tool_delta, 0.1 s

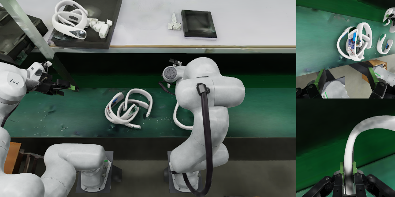R 168 1012 691, 14 85 50, 94 4 -33, 18. L -423 764 435, 51 83 21, 84 -53 5, 88. Camera 1116, 0 89 46, 100 0 0

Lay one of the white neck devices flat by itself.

R526499544507500481482 L500500500
